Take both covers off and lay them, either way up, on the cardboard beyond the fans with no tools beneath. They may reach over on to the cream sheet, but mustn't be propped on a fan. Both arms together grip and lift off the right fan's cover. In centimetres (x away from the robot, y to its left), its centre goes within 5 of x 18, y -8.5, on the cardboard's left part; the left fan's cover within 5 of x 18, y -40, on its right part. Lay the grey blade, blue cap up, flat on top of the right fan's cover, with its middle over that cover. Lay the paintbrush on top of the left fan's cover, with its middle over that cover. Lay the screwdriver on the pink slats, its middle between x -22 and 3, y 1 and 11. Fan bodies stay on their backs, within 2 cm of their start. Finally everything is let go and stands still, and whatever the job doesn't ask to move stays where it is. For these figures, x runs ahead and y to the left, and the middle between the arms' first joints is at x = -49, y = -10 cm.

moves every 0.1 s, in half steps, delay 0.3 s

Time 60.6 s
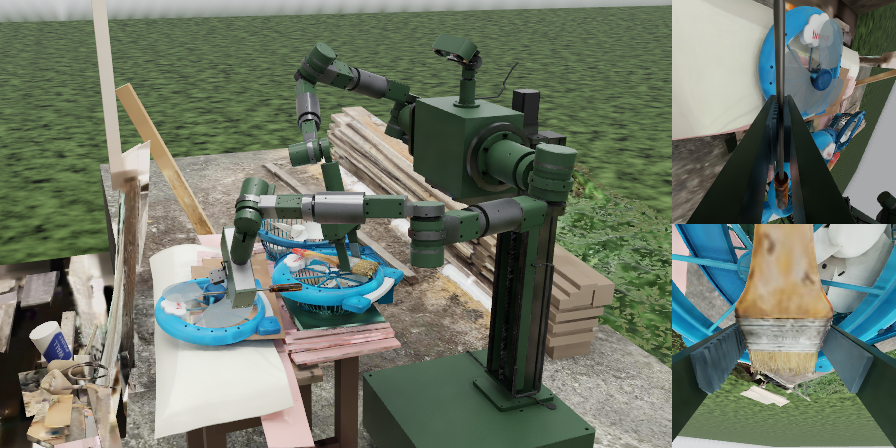C520 R513676660522597488531505595068e482573743 L447672607476579557476439575004e546609558

R500502504
hold
hold
hold
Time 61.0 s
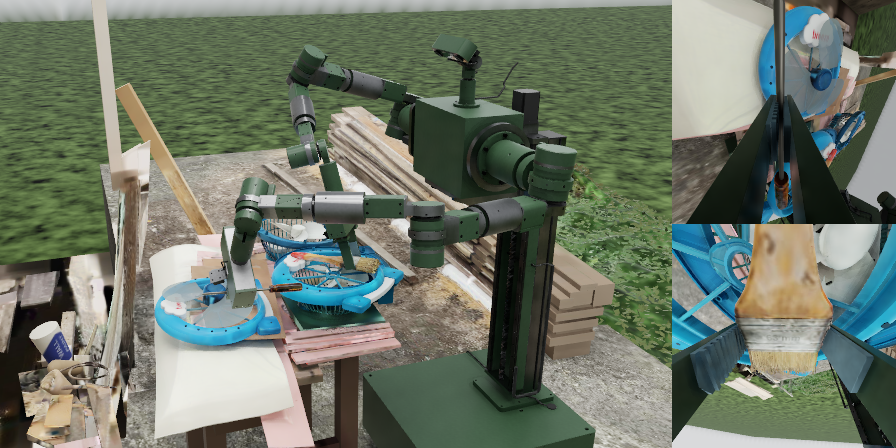C520 R514678664525596487522507597068e478575748 L447672607476579557476439575004e546609558

R500502500
R500506500
R500508500
R500508500
R500508500
R500508500
R500500500
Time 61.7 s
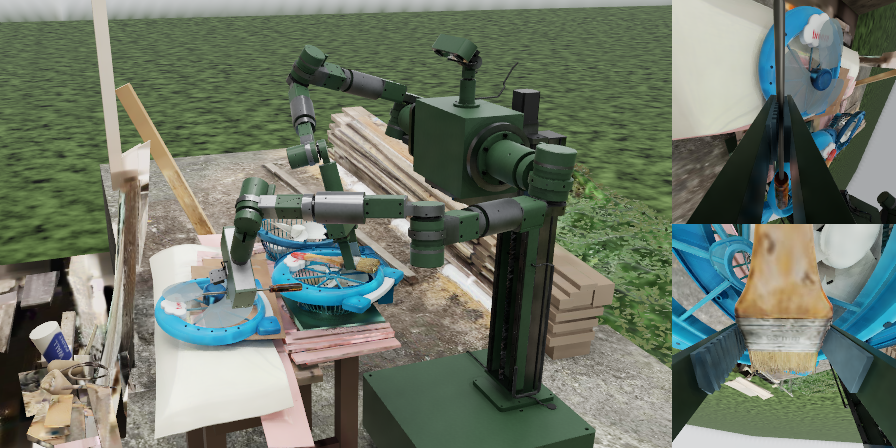C520 R514678664525596487522507597068e478575748 L447672607476579557476439575004e546609558

R500500500
R500500500
R499498502
hold
R498500499500500500518
R500500500500500500518
R500500500500500500514
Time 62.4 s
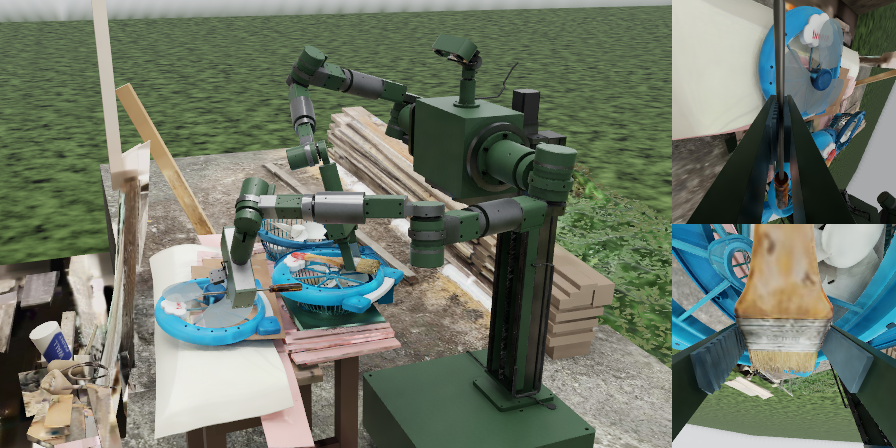C520 R515678664526596487522508597068e478576747 L447672607476579557476439575004e546609558

hold
hold
hold
R495480502
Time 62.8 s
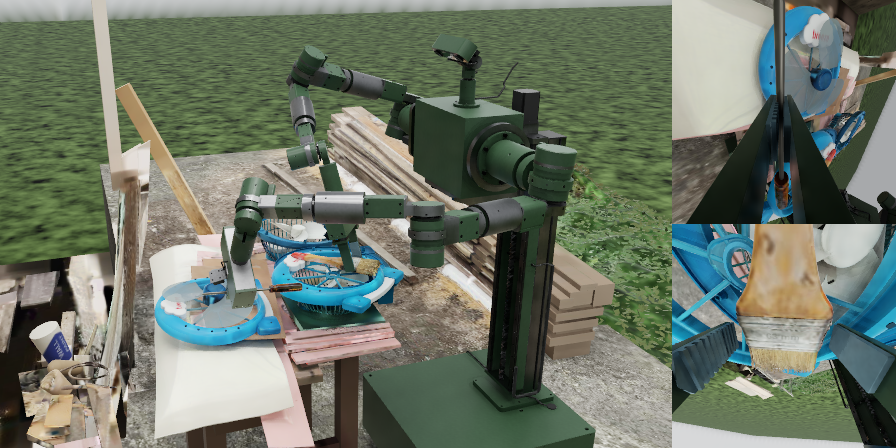C520 R515678664526596487522508597086e478574748 L447672607476579557476439575004e546609558

R490462505
R482454525503498514495
R478454547507494528495
R481474563511490540489
R482494572514488550491
R486502572515488550489
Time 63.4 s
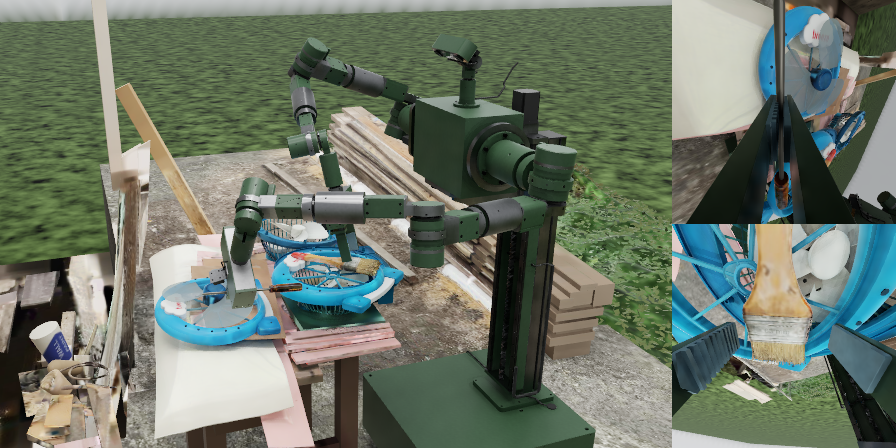C520 R512670669517598490519507598082e483566749 L447672607476579557476439575004e546609558

R486502567514488548492
R489502552510490536493e563462479
R492500538507492526495e538482484
R496500518503496514500
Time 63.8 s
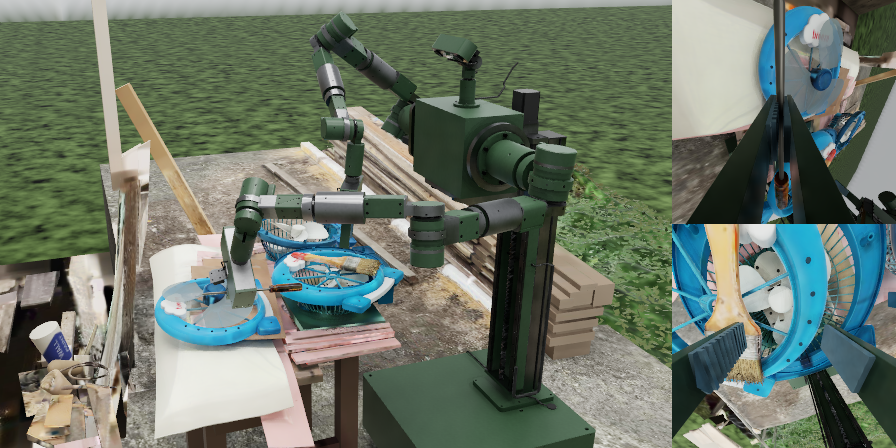C520 R509670684482598500510501600067e497550747 L447672607476579557476439575004e546609558

R500500504
hold
hold
hold
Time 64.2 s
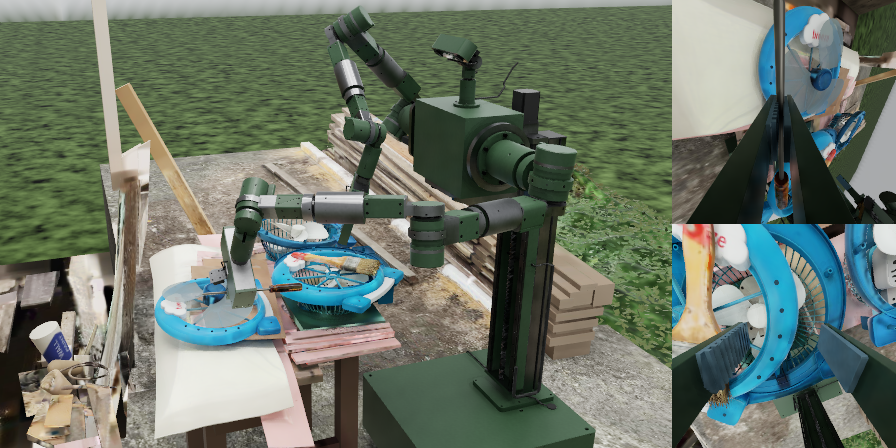C520 R508670690471596503506499600064e504546744 L447672607476579557476439575004e546609558

R490520498
R482538498498500499500
R479550499
R480552497e457548488
R485548501e454550492
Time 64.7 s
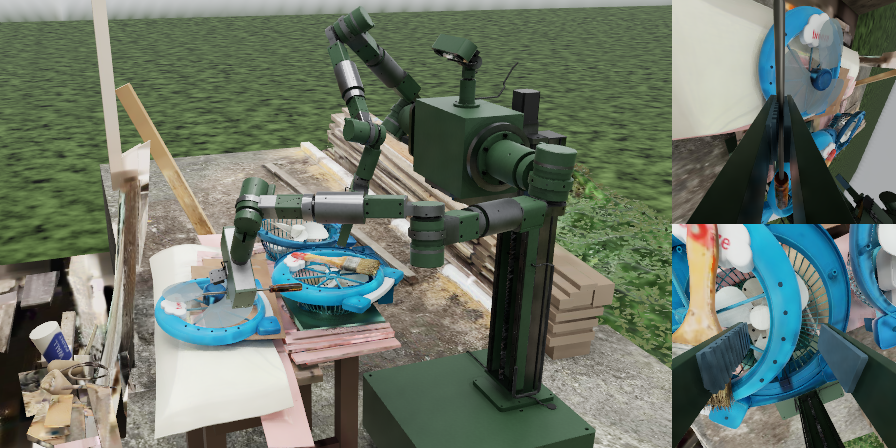C520 R506672689470595502506500600064e504547743 L447672607476579557476439575004e546609558

R489542502
R496524500499502497460
R500508500498502499460
R500500500500500500460
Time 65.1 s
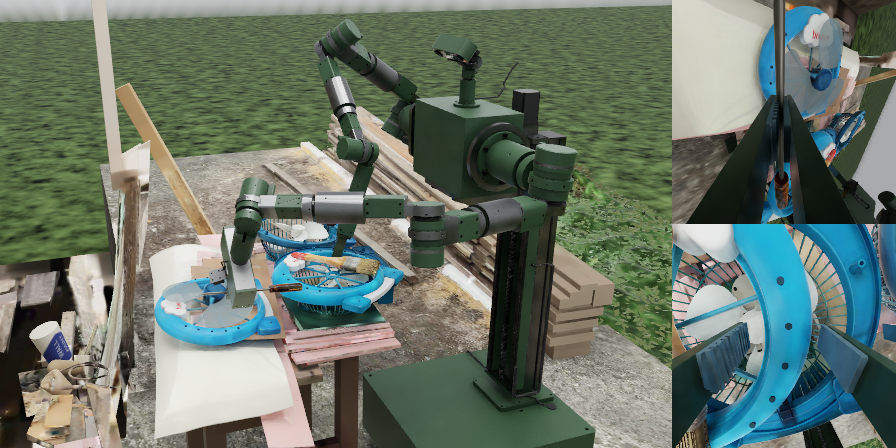C520 R502684689471596502506500600064e497555741 L447672607476579557476439575004e546609558

R500500500500500500460
R500500500500500500460
R500500500500500500460
hold
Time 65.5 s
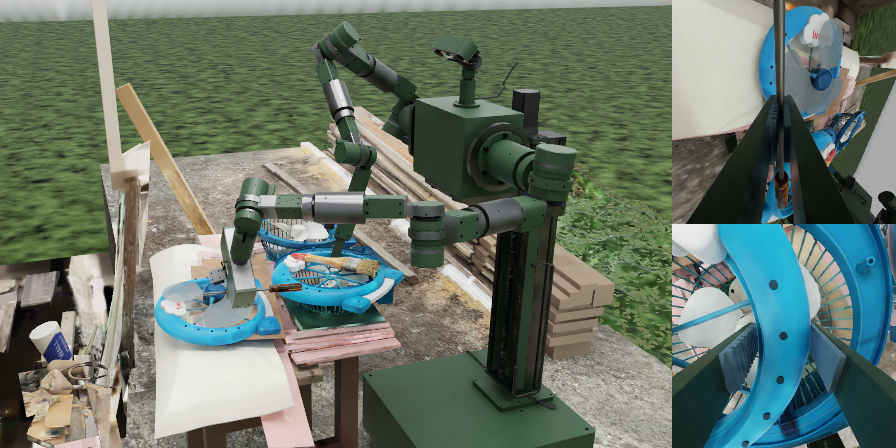C520 R502684689471596502507500600045e496556740 L447672607476579557476439575004e546609558

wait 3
R500474500
R500450500
R478424509500496500490
R459408519500492500490e470464581
R417436540500488500490e445482601
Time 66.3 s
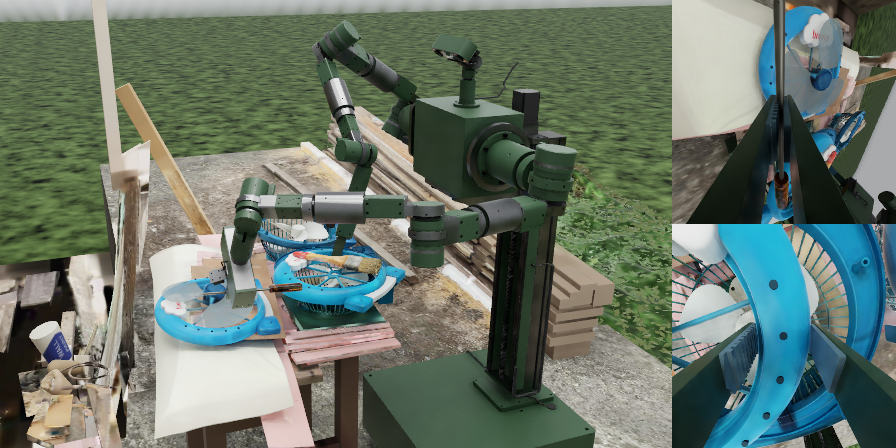C520 R503682689471596502506500600045e496555743 L447672607476579557476439575004e546609558

R385472558500482500490
R369490567498482499490
R372498564499480497490
R372500564501480498490
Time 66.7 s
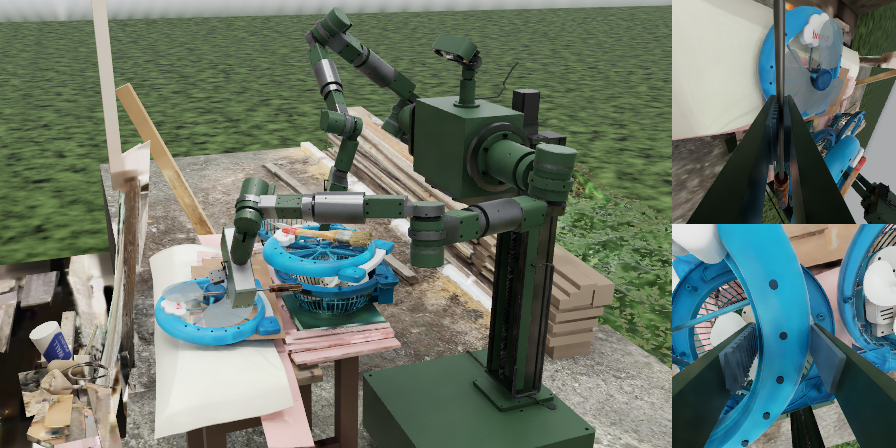C520 R486667696471596500496499600045e488550761 L447672607476579557476439575004e546609558

R370500563501480498490
R372500564500482500490 L523506508
R373502562498482499490 L543512516
R373502560499480497490 L571518522
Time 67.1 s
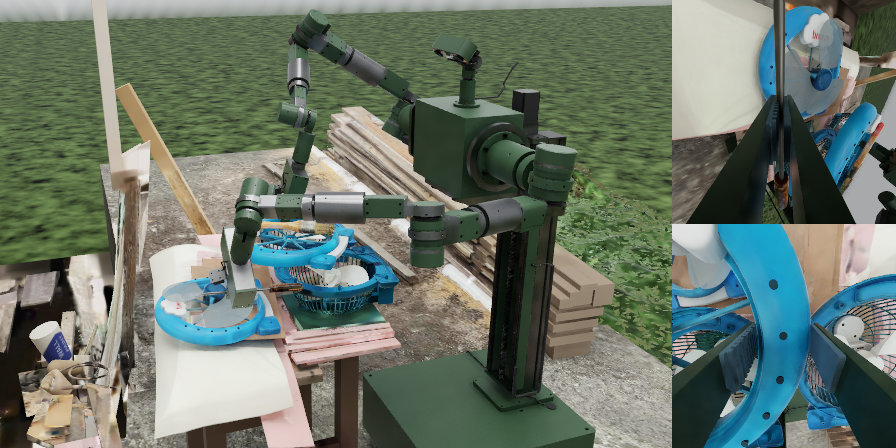C520 R460667710473596495477498597045e476555784 L447672607476579557476439575004e547609556

R373502560501482498490e478540571 L590524529
R374502558501480498490e481540557 L599526532
R375502556501480498490 L601526533
R375502556500482500490 L600526535
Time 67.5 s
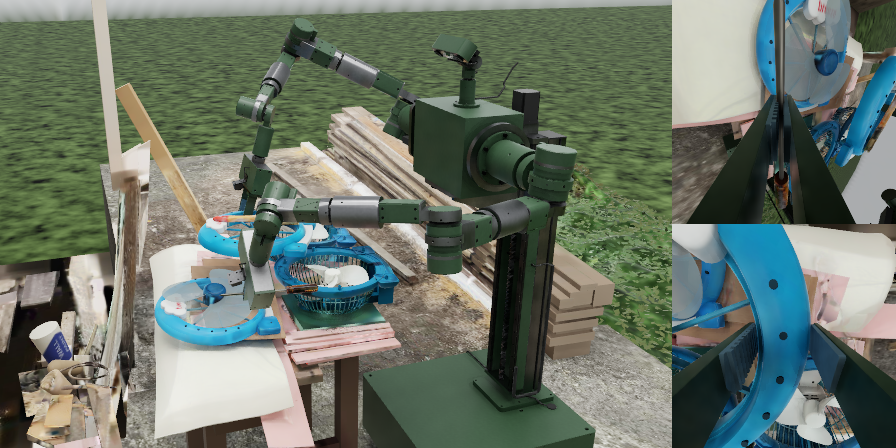C520 R433667722475596491462498592045e469564801 L461676613477579557476439575004e556609548

R377502555498480499490 L600526535
R378502553499480497490 L598532536
R380504554501482498490 L593538537e543492475
R399540542493484495490 L572560535e519502488
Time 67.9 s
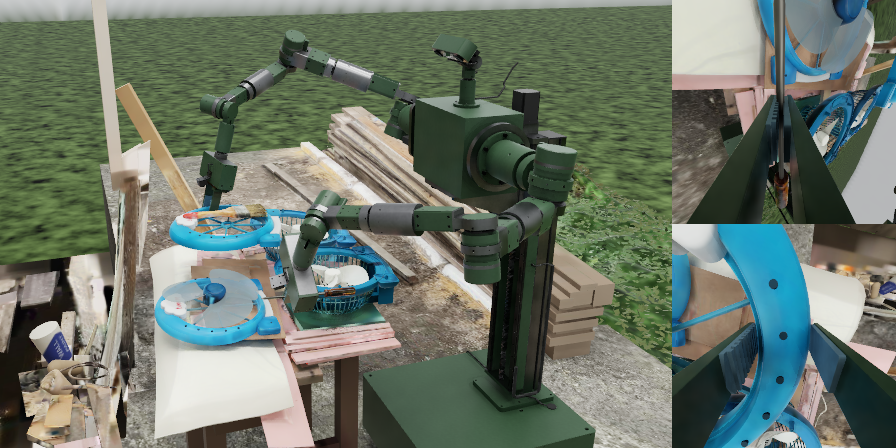C520 R407668733477597487446498584045e465574809 L482681621477579557476439575004e568608539

R417574533486486491490 L550576533
R460610517481494487490 L527590531
R492626504478502485490 L512594532
R505616498483500489490 L506586524
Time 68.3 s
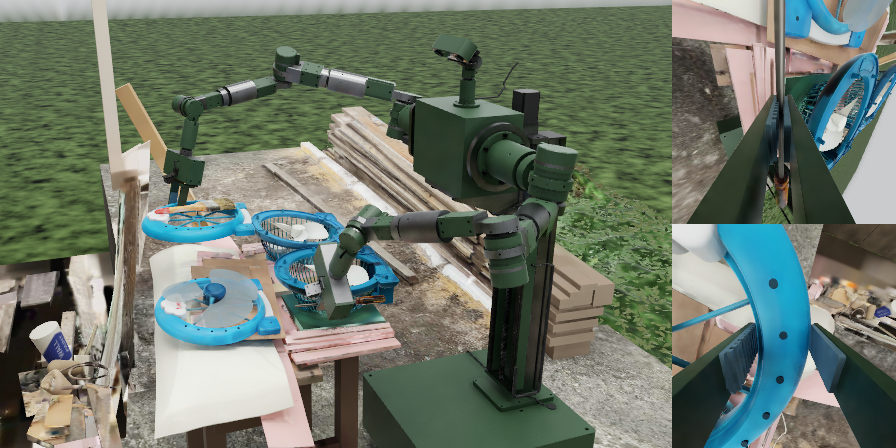C520 R384674743482596480434504575045e460589810 L497693628476579557476439575004e573610536

R505604498486502493490 L506578517
R505580498493502495490 L505564510
R504558501 L504552508
R503528499 L501528503
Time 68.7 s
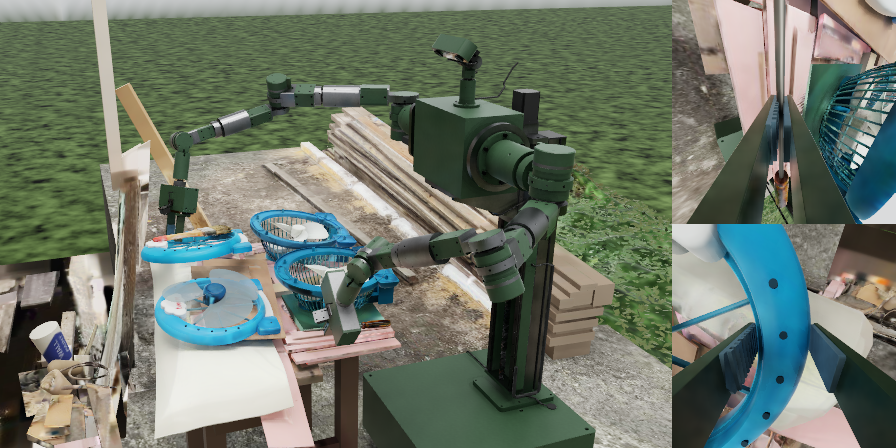C520 R384698742490594467435519574045e458606810 L499711633476579557476439575004e570617538

R503508499 L500508500
hold
hold
hold
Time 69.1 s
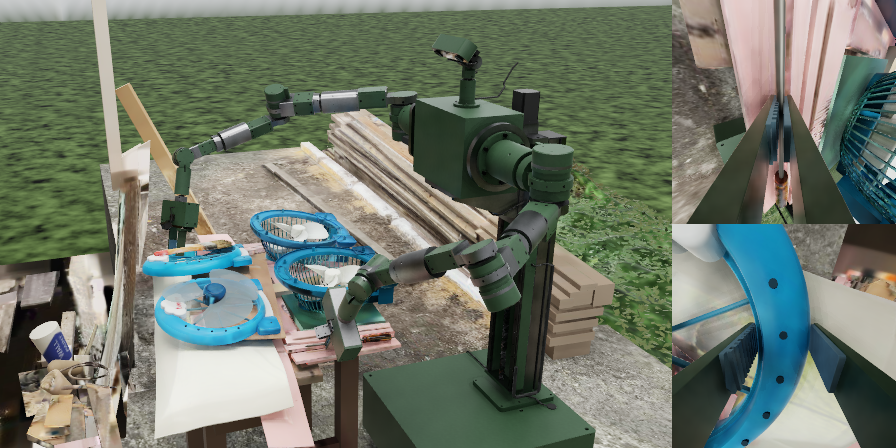C520 R384706743490594467436520574045e457612810 L500718634477579557475439575004e568622540

hold
R498502499
R498504499 L500502500
R500504500 L500504500
hold
R500504500
R500506500 L500502500
R500506500 L500504500
R500504500 L500504500
R500504500 L500504500
R500506500 L500504500
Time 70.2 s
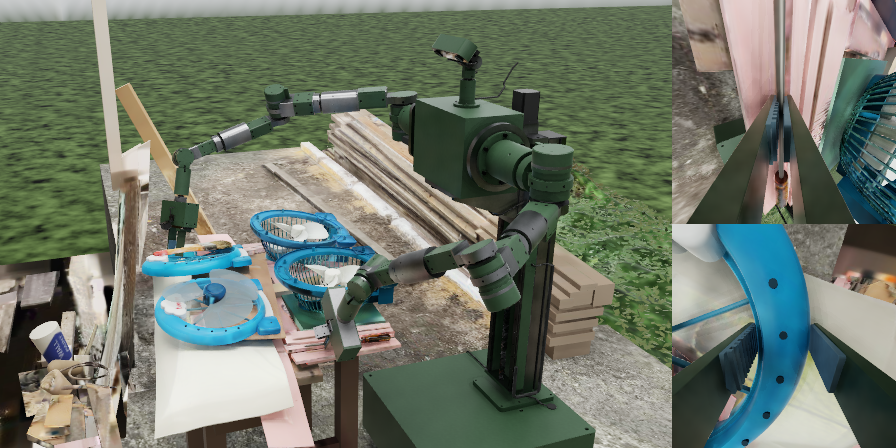C520 R383706743490594467436520574045e457612810 L499718634476579557476439575004e568622540

R500504500
R500504500 L500502500
R500506500 L500504500
R500500500 L500500500
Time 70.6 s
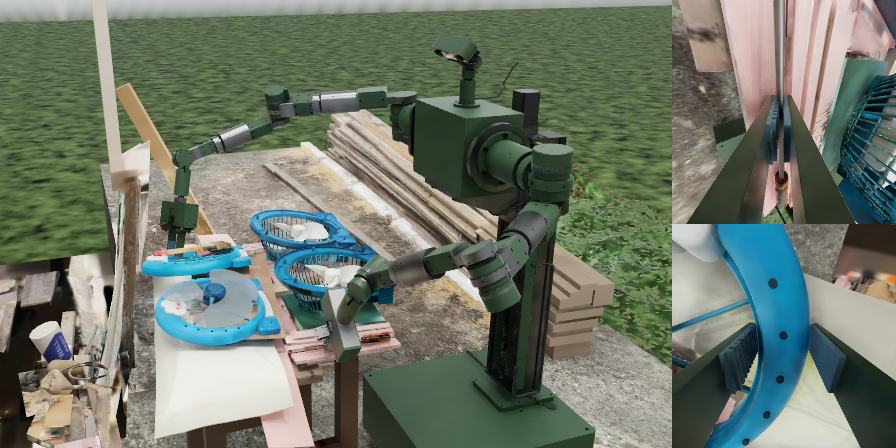C520 R383706743490593466436520574045e457613809 L499719634476579557475439575004e568622540

R500500500 L500500500
hold
hold
R500502500500500500520 L500498500500500500514
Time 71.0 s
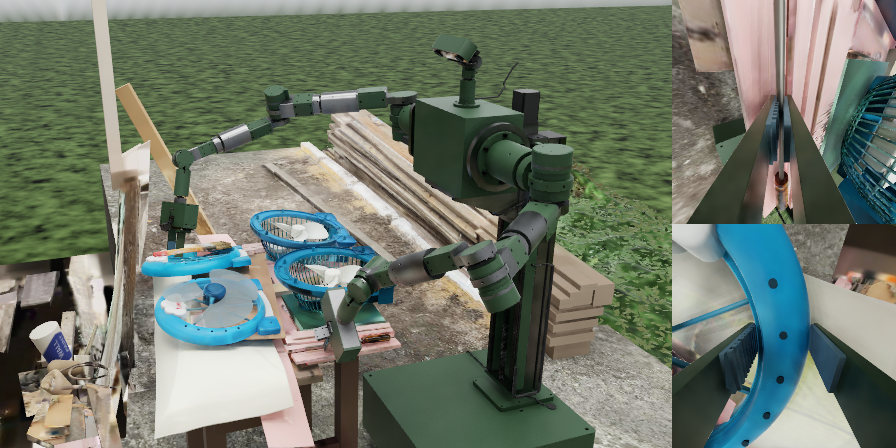C520 R383706743490593466436520574045e457613809 L499719634476579557475439575004e568622540

R500500500500500500520 L500494500500500500512
R502480507500500500516 L505478487500500500505
R505460515 L510464474
R506436524 L515448461
R507422528 L517436453
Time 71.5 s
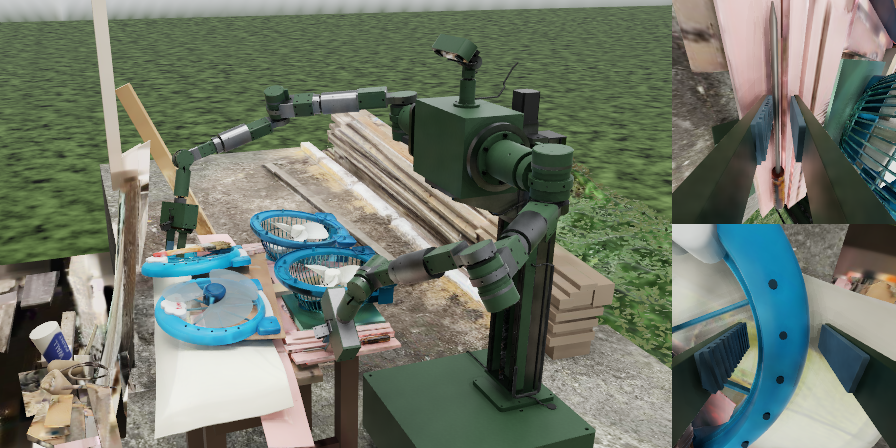C520 R384707742490594466436520574065e458611811 L500718633477579557476439575016e570621539

R505430525 L513442458
R503444520 L511454466
R502470511 L507476481
R500492504 L502492494
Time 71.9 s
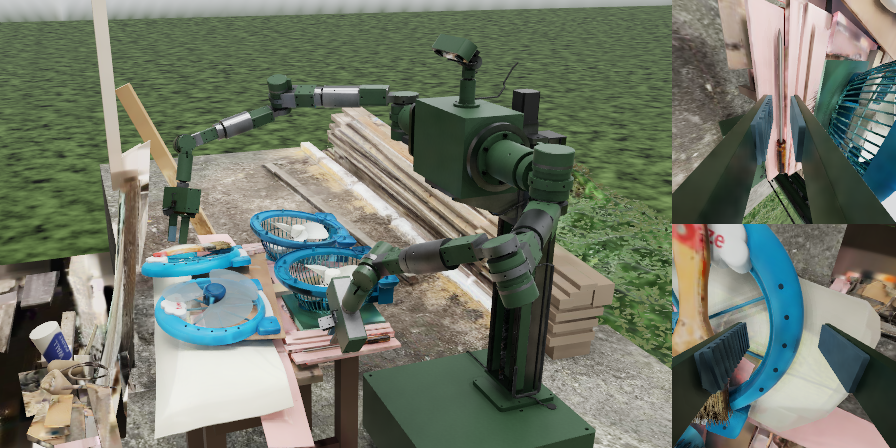C520 R385692747490593466436520574065e459605816 L503706625477579557476439575016e577617534

hold
hold
hold
hold
